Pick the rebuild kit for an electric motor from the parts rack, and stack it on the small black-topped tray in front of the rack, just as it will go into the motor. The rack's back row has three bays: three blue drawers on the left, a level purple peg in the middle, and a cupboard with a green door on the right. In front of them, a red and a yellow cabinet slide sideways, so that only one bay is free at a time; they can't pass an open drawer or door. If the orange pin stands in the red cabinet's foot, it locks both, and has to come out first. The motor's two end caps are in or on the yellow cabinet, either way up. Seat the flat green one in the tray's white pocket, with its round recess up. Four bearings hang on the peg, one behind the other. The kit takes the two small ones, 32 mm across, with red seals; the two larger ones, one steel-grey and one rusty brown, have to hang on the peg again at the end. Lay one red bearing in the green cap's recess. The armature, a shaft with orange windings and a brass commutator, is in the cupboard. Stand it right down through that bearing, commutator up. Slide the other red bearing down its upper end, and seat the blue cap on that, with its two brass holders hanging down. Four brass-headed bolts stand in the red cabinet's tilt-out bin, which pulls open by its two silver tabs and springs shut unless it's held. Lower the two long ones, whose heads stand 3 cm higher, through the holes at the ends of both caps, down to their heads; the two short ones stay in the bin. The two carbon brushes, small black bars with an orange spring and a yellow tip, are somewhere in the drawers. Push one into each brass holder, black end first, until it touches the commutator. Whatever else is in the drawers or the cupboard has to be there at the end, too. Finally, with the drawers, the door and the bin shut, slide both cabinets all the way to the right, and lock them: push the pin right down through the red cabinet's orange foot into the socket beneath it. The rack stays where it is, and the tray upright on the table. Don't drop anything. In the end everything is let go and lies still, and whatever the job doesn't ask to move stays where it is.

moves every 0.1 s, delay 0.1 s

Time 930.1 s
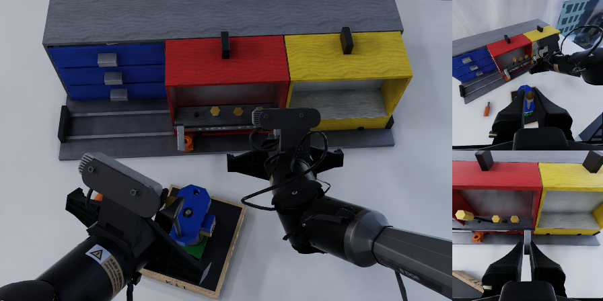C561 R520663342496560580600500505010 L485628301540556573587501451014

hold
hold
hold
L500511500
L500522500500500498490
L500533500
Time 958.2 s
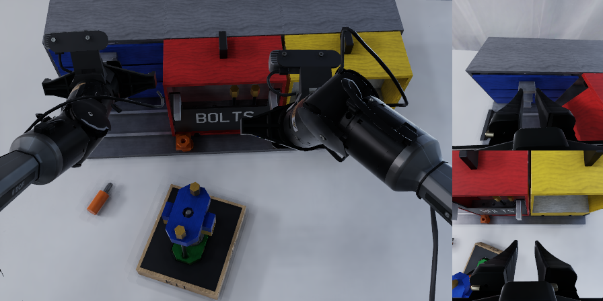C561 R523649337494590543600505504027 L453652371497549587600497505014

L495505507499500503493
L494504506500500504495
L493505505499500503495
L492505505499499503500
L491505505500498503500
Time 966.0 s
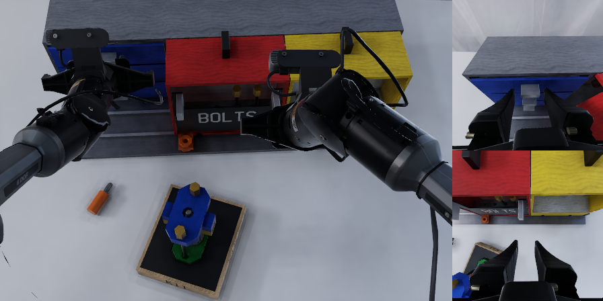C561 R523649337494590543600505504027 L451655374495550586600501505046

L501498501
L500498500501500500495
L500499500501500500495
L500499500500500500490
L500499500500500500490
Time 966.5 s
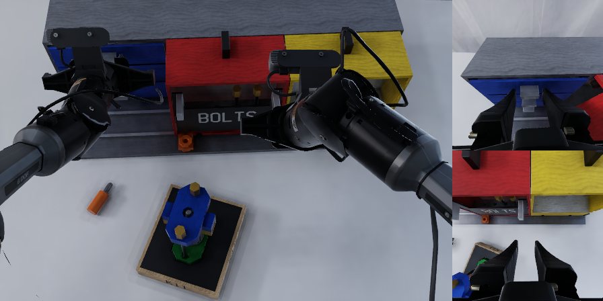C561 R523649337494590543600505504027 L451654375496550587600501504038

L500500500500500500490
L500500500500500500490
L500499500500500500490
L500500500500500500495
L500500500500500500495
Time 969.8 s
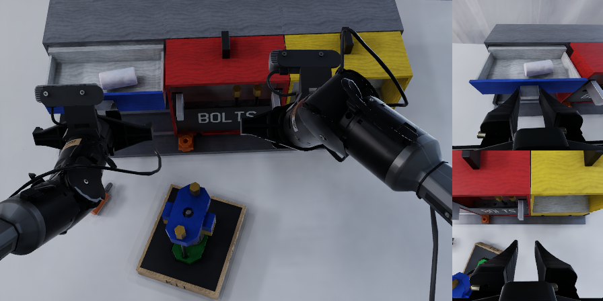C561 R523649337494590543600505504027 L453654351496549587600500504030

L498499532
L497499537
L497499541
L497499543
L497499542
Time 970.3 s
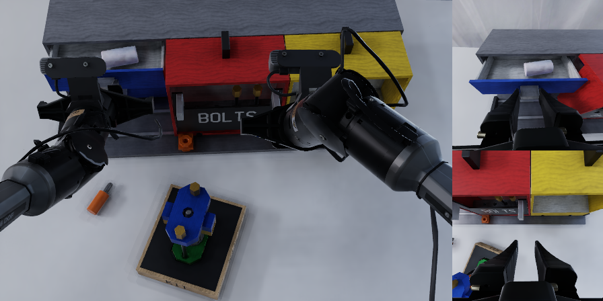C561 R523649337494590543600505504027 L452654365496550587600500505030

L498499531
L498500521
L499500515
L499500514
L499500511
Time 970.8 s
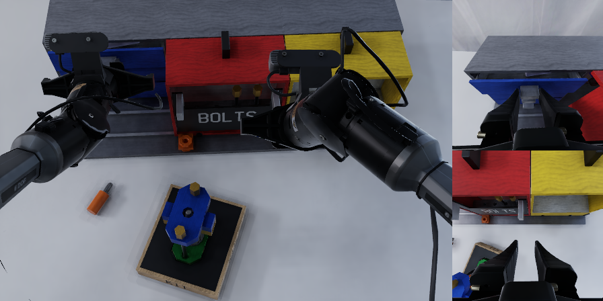C561 R523649337494590543600505504027 L451654373496550587600500504030

L499500508
L499500506500500500517
L499500505500500500517
L500502504499500500509
L501504502
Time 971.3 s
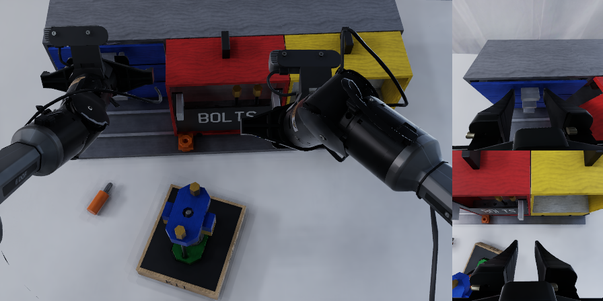C561 R523649337494590543600505504027 L451653375496549587600501504046

L501503501
L500503501
L501496489
L502489478
L503499477498500500500
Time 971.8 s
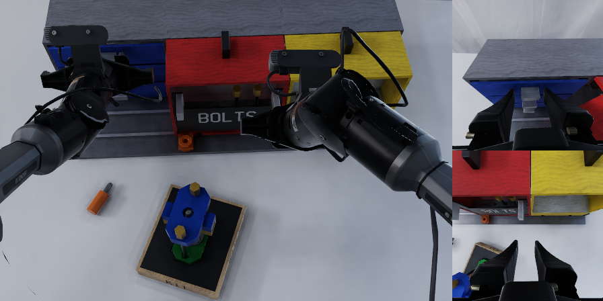C561 R523649337494590543600505504027 L451653373495550586600501505046

L504509480497500500500
L502523489495500500500
L500531494494500500500
L500529502495500500500
L499526506496500500500
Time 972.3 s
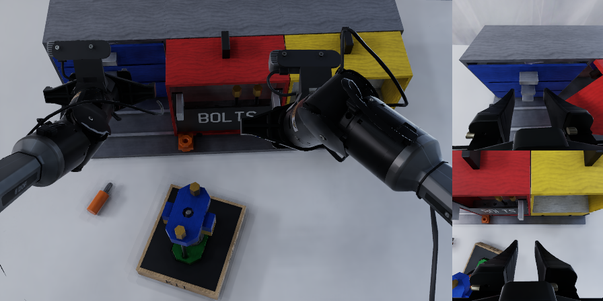C561 R523649337494590543600505504027 L452661370496555583600501504046

L498520512
L498513516
L499507511
L500503504
hold
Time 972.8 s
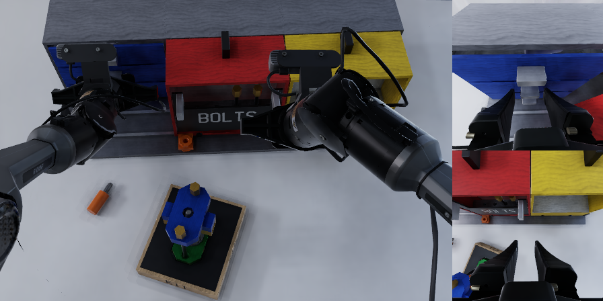C561 R523649337494590543600505504027 L451667374496557582600501504046

hold
L501499499500500500495
L501499499500500500495
L500500499500500500490
L500500499500500500490
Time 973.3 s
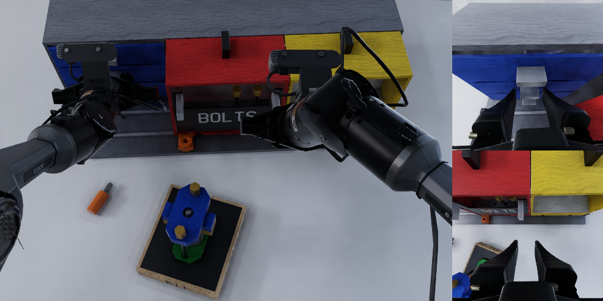C561 R523649337494590543600505504027 L451667375496557582600501504038

L500500499500500500490
L500500499500500500490
L500500499500500500490
L500500499500500500495
L500500499500500500495
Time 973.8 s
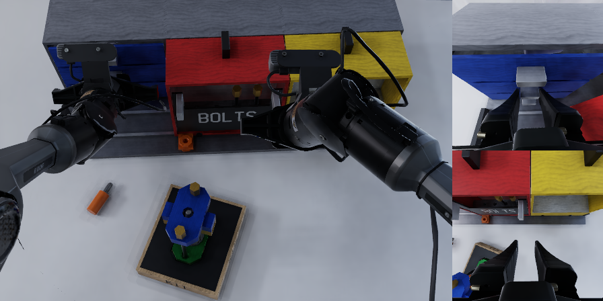C561 R523649337494590543600505504027 L451667375496557582600501504030

L501499486500500500495
L502499474500500500505
L503500463
L503500462
L502500468
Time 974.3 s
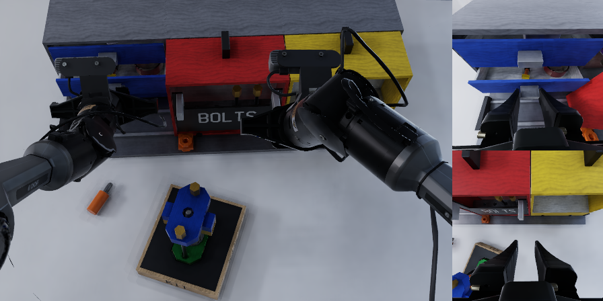C561 R523649337494590543600505504027 L452667365496557582600501505030

L501499474
L501499478
L501499481
L500499484
L500499487
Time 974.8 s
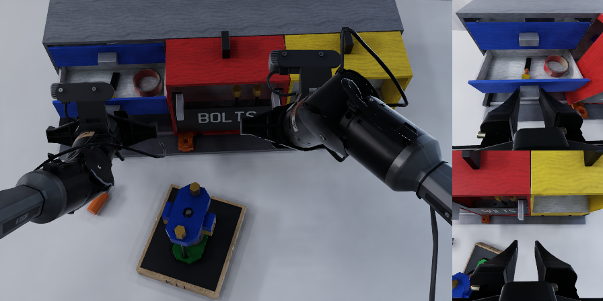C561 R523649337494590543600505504027 L452667356496557582600501505030

L500499489
L500499490
L500499490
L500499489
L500499492
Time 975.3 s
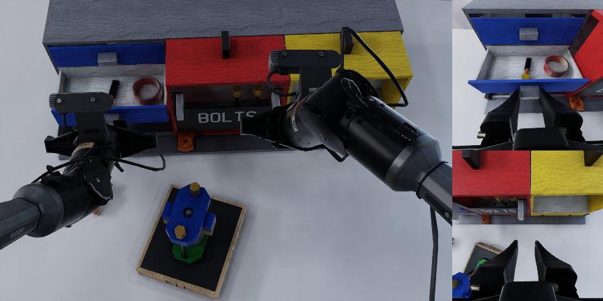C561 R523649337494590543600505504027 L452667352496557582600501505030

L499499495
L499499497
L499499498
L499499498
L499499498
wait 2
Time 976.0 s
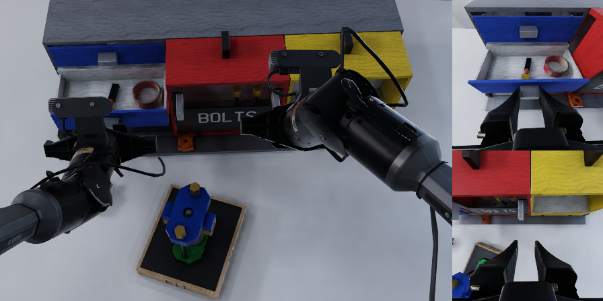C561 R523649337494590543600505504027 L453667351496557582600501505030

hold
hold
hold
L500499501500500500517
L500499501500500500517
L500499501500500500509
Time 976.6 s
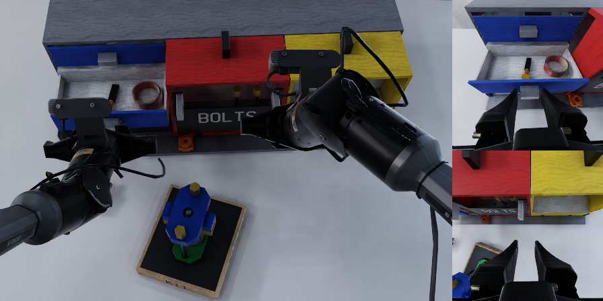C561 R523649337494590543600505504027 L452667350496557582600501504046

hold
hold
hold
L502492489
L502485478
L507473485501506498500
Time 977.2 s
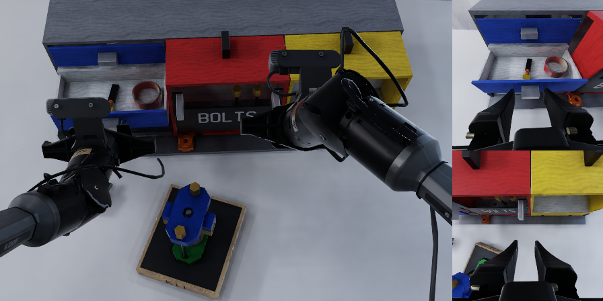C561 R523649337494590543600505504027 L452664348496556583600501505046

L511465497502512496500
L513471506500514496500
L513479510499514497500
L512489510496512498500
L511496508494510499500
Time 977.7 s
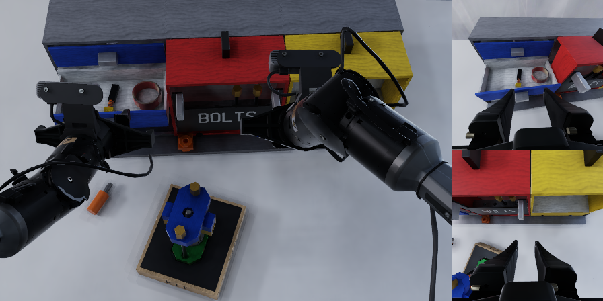C561 R523649337494590543600505504027 L457653349512556582599496489046

L510499507493509499495
L508502507492508500495
L506506507490507501493
L505508506489506503495
L503509506487504504494
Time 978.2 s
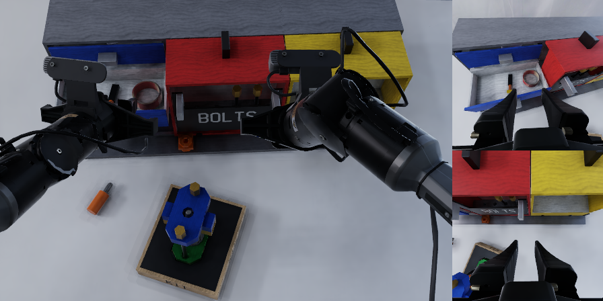C561 R523649337494590543600505504027 L461651352521562575597492479037

L500509506487502504500
L496510508485500506494
L494510511483499508495
L488510516480496510492
L483510519478494511494
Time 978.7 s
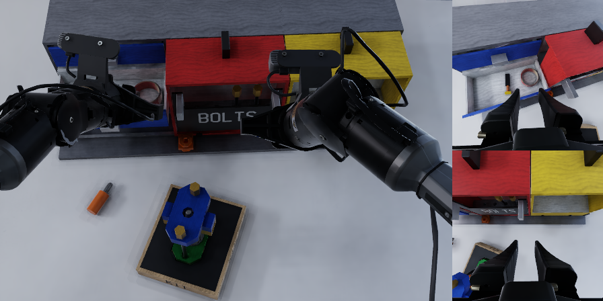C561 R523649337494590543600505504027 L461652356517577561597496477026

L477512518478493510500
L475514515479494509500
L477515511482495507500
L482517506485496504500
L487518503487497503500
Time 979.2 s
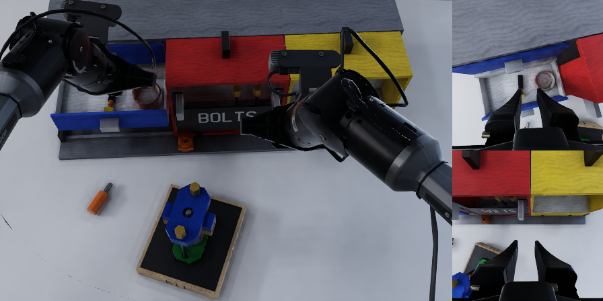C561 R523649337494590543600505504027 L455655363506591541599501484024

L490518501489498502500
L492517501491498502500
L493515500492499501500
L494514501492499501500
L494514501492499501500
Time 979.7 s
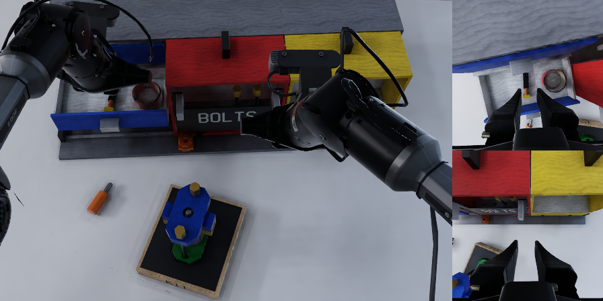C561 R523649337494590543600505504027 L452659363503595532599501486024

L495513500493498500500
L496510499495499500500
L497508499497499500500
L497506500
L497506500
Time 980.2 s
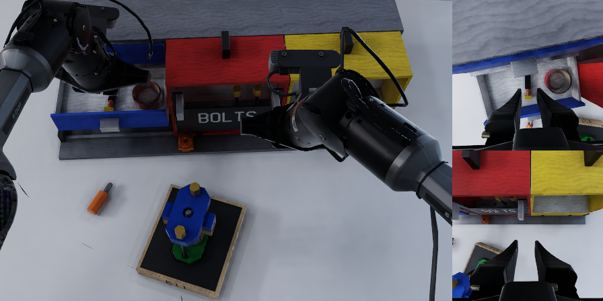C561 R523649337494590543600505504027 L452661364503596528599501486024

L497506500
L497506500
L498505500
L499503500
hold
hold
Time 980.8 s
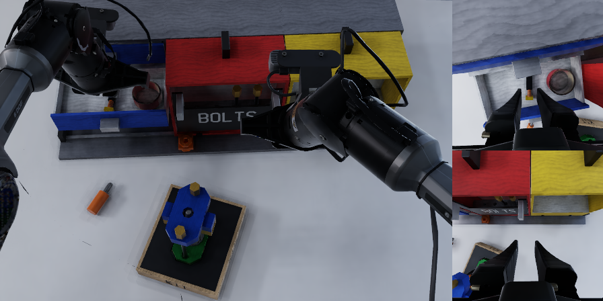C561 R523649337494590543600505504027 L451663364503596527599501487024

hold
L500504501
L501507502
L501509503
L501507503
L501507503
L501508503501499500500
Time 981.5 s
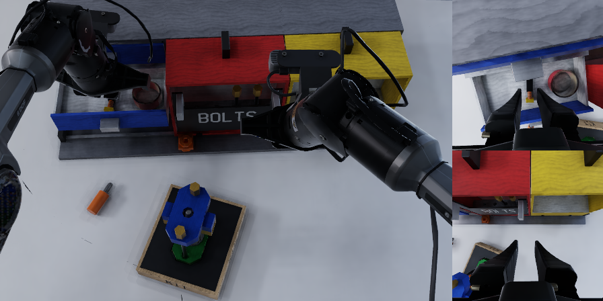C561 R523649337494590543600505504027 L451665364503597526599501487024

L501510503
L502510503
L502507502500500500495
L502505501500500500495
L501503500501500500490
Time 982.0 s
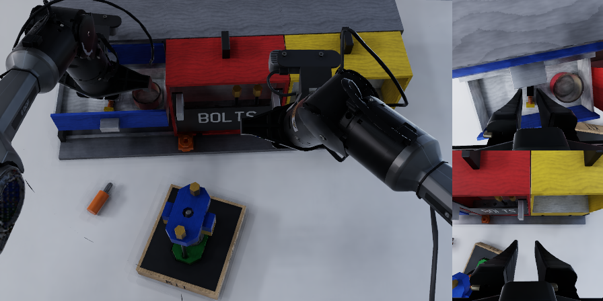C561 R523649337494590543600505504027 L451667365502597525599501487019

L502501500501500500491
L502501500501500500493
L502500500501500500494
L502500500501500500495
L501501500501500500495
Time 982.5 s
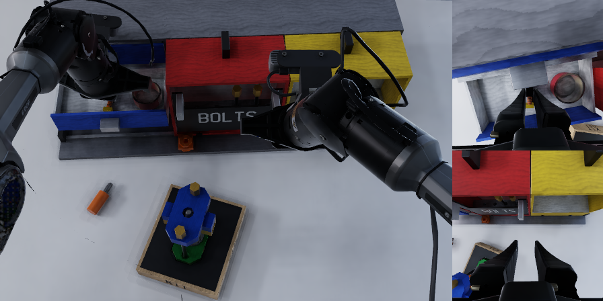C561 R523649337494590543600505504027 L451668365503597526599501487011

L501501500500499500505
hold
hold
hold
hold
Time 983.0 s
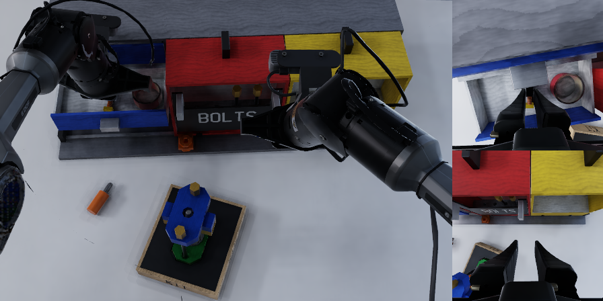C561 R523649337494590543600505504027 L451668365503596526599501488012

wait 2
L499491500
L499483499
L499476499
L498472499
L501465484501505501500
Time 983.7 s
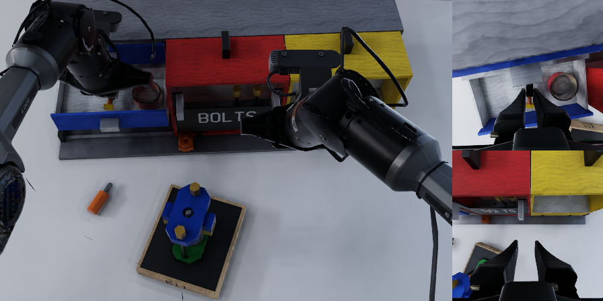C561 R523649337494590543600505504027 L452664365503597525599500488012

L504460469501510501500
L506462461501516502500
L507468459500521503500
L508482464499523503500
L508492469498524503500
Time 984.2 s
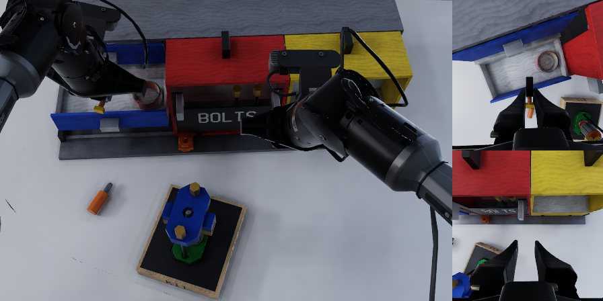C561 R523649337494590543600505504027 L453652352504597524595504469012

L508499475498525503500
L508502479498525502500
L508502480498525502500
L509502481499525501500
L509501480499525501500
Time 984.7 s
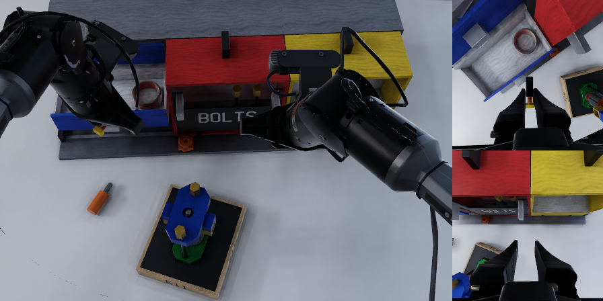C561 R523649337494590543600505504027 L456655344508598518579505439012

L509500479499526500500
L509500479499526500500
L510499478499526499500
L510500477499525499500
L509500476499525499500
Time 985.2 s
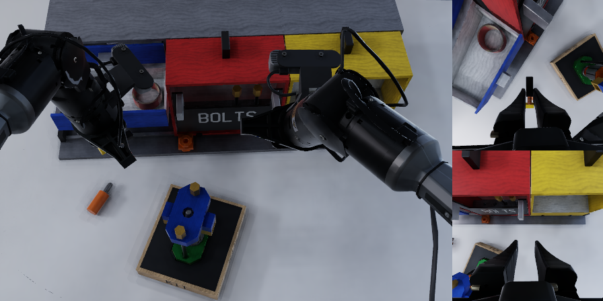C561 R523649337494590543600505504027 L459658335512599511554503416012

L509500475499525498500
L509500475499525498500
L509501475500525497500
L509501475500526497500
L509502476500526496500
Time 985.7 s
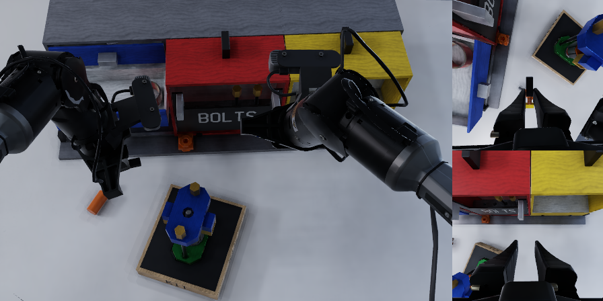C561 R523649337494590543600505504027 L462660326516599504522500403012

L510502476500526496500
L510502476500525495500
L509502476500524495500
L507499483500517496500
L506499485500515496500
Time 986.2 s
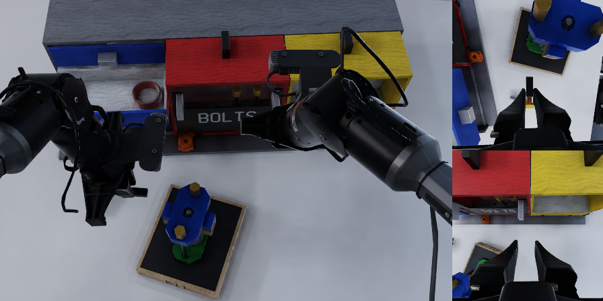C561 R523649337494590543600505504027 L465663317521598497489499401012

L506498487500513496500
L506499486500513496500
L505498487500512496500
L504497490500508497500
L506496493500505497500
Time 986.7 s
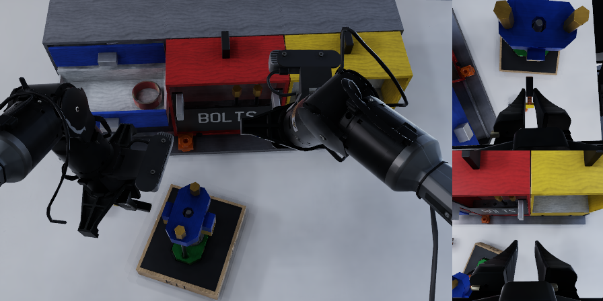C561 R523649337494590543600505504027 L466664314523597493475499403012

L508496494500502498500
L510496494
L509496495
L506495496
L504495498
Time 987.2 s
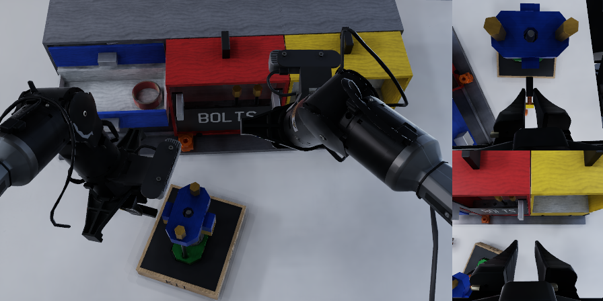C561 R523649337494590543600505504027 L468664312523597492473499404012

L502495498
L502495498
L502495499
L502495498
L502497498
L501498499
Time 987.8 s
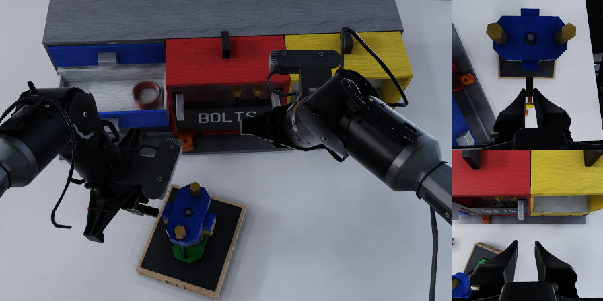C561 R523649337494590543600505504027 L469663312524597493473500404012

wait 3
L502500499
L504500498499500499500
L505500498
L506500498499499498500
L507500498
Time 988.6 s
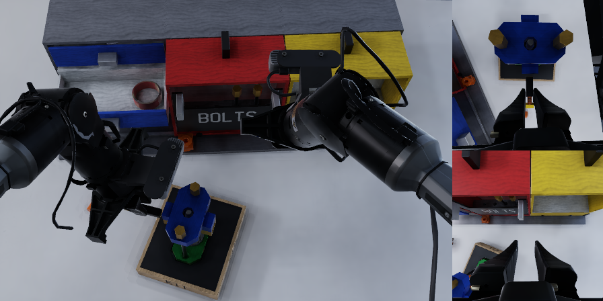C561 R523649337494590543600505504027 L470663312526596493474500404012

L507500498
L508501499
L508501499
L509501500
L509500500
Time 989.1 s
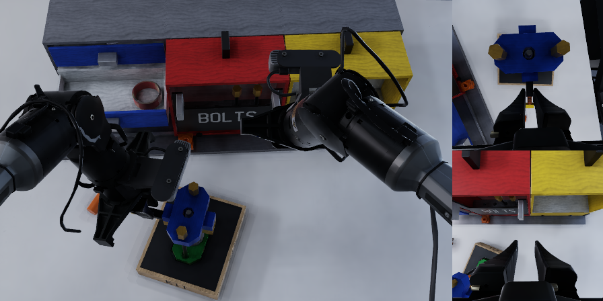C561 R523649337494590543600505504027 L473663310526596492474499403012

L508500501
L505500502
L503500503
L503500503
L502500503
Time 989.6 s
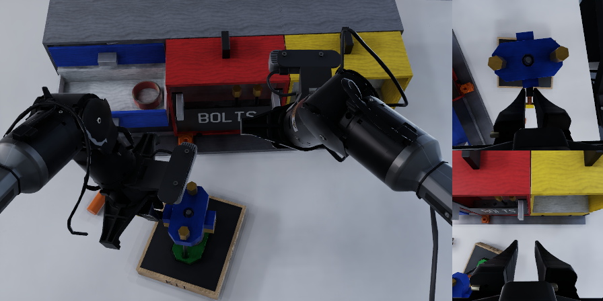C561 R523649337494590543600505504027 L475663310526596492474499403012

L502500503
L502500503
L501500503
L501501502
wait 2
L500501501500500501516
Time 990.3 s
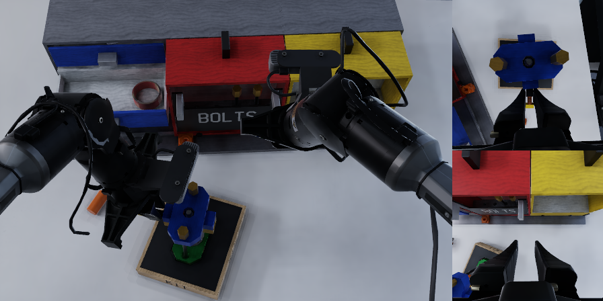C561 R523649337494590543600505504027 L475663310527596492474499403012

L500501500500500501516
L499501500500500501509
L498501500
L498501500
L498501500
L488503501
L478505503
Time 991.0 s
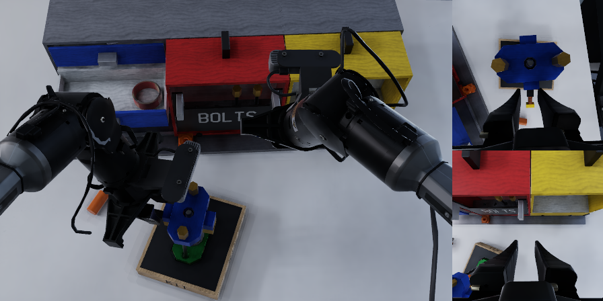C561 R523649337494590543600505504027 L475663310526596492474499403027

L470508503
L469508502
L477506500
L488502499
L495500498
